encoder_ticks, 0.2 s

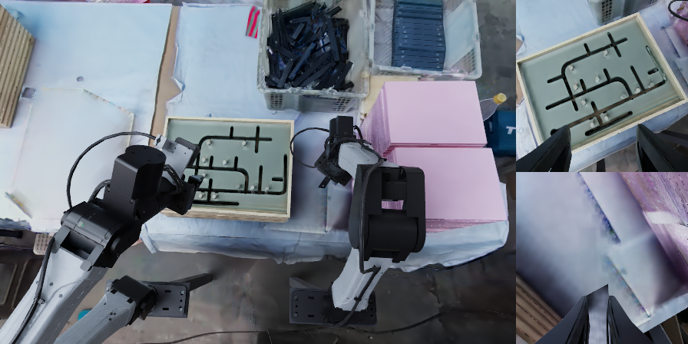R joints -1 121 65 -28 6 35, 366 -255 140, 10 -11 -99, -60 -80 3, 17. L joints -24 62 57 -47 1 -1, 267 109 406, 56 -26 -79, -41 -91 2, 51. Camera 103 -48 1006, 28 2 -96, 4 -100 -1
2032,3421,2785,1727,2116,2447,17,1777,2749,2699,1510,2059,2041,51

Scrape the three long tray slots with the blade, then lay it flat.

2031,3365,2857,1591,2077,2445,0,1701,2753,2630,1606,2034,2015,50
